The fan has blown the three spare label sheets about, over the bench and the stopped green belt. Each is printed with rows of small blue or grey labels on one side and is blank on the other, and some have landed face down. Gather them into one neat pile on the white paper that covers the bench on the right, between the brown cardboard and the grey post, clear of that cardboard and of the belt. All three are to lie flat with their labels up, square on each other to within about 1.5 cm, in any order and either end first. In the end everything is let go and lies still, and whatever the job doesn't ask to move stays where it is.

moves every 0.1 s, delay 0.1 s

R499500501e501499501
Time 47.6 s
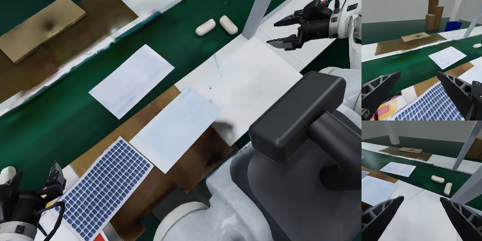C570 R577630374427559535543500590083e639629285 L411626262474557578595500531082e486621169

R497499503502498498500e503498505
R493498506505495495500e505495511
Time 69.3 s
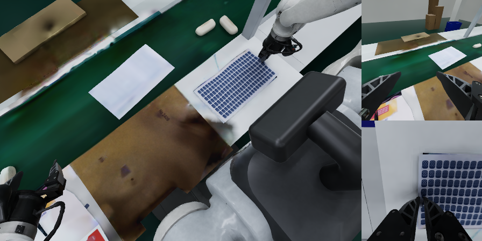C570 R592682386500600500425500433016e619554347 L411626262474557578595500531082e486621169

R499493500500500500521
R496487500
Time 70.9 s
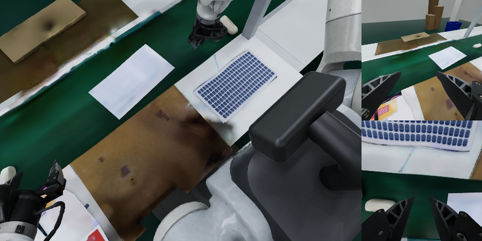C570 R515665392491599507430499428037e572550354 L411626262474557578595500531082e486621169

R432506506503497502500
R433511505502497503500
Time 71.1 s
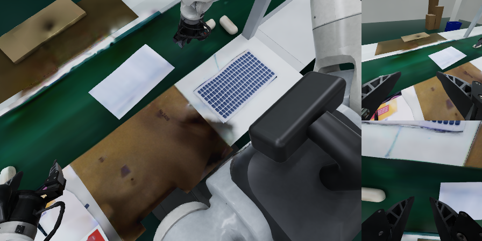C570 R498666394489599510432500427037e559556353 L411626262474557578595500531082e486621169

R443517504501498502500
R452520504501499502500
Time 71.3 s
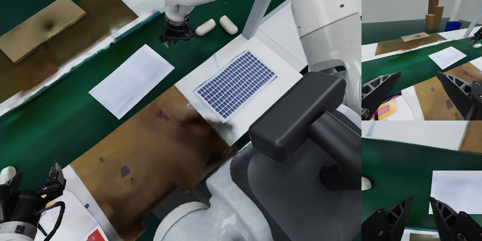C570 R486669395488599510433499426037e550563352 L411626262474557578595500531082e486621169

R467517503
R479514501501499501500
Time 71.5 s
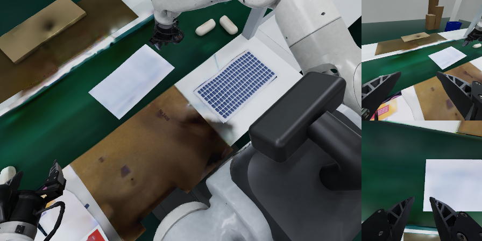C570 R480672395487599511433499426037e546568351 L411626262474557578595500531082e486621169

R490507501e488508493
R497502499e493500495
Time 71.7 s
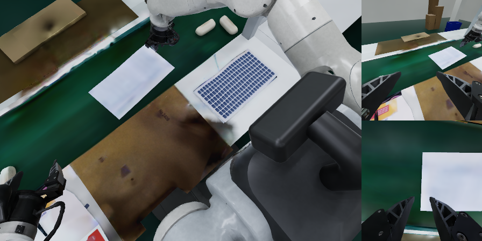C570 R476675395486598511433499425037e543572349 L411626262474557578595500531082e486621169

R501499503
hold
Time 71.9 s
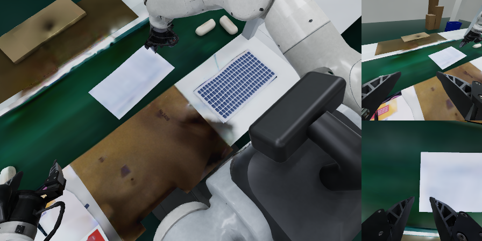C570 R476675395486598511434499425037e541572349 L411626262474557578595500531082e486621169

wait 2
R500507500
R500515499
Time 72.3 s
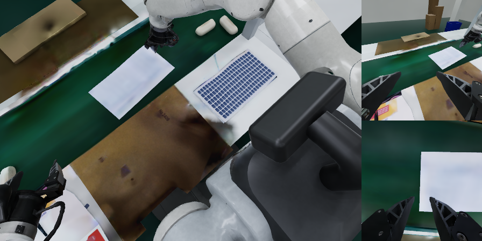C570 R476675395486598511434499425037e541572349 L411626262474557578595500531082e486621169

R501522497
R501525498
